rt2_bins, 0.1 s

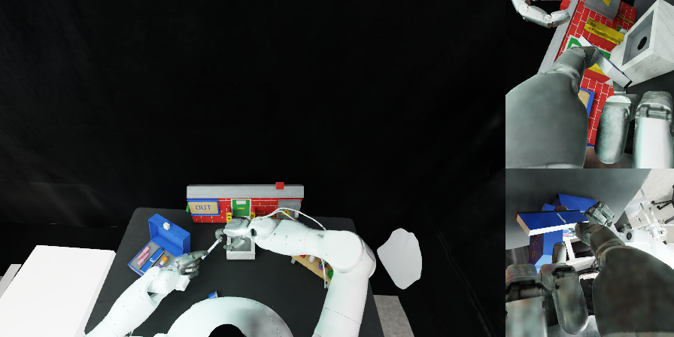R 437 69 210, -11 44 -89, -77 -61 -20, 22, tips -50 -76 198, -47 -105 196, -26 -72 102, -8 -80 92, 10 -88 83. L 419 140 149, 37 -93 2, 35 12 -93, 28, tips -45 79 193, -45 117 193, -23 77 100, -6 82 91, 13 89 80. Camera -47 -36 1183, 68 -1 -73, 2 -100 3

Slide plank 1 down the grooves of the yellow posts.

0 128 137 125 122 107 138 191 128 128 128 128 128 128 128 128 128 128 128 128 128 128 128 128 128 128 128 128 128 215 128 128 128 128 128 128 128 128 128 128 128 128 128 128 128
